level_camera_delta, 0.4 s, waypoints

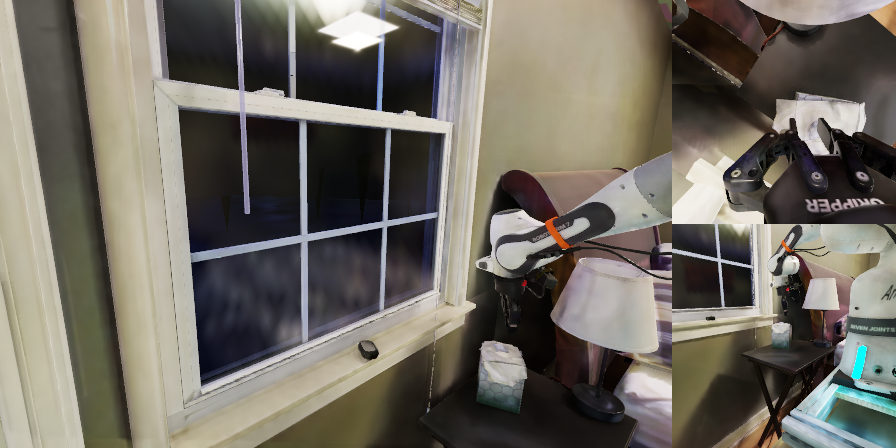R 516 475 871, 16 99 2, -27 6 -96, 35. Camera 680, 0 20 98, 100 -1 0

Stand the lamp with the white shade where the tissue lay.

R531521399510468456501
